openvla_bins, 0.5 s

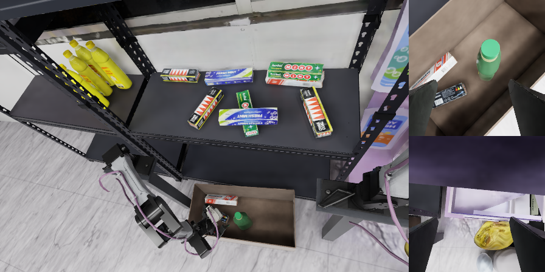R 653 -13 388, 37 -47 80, 92 4 -39, 87. L 81 385 1080, 79 -31 53, 58 64 -51, 87. Camera 732, -30 -48 -82

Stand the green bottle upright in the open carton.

128 128 128 128 128 128 255 117 117 112 128 128 128 254
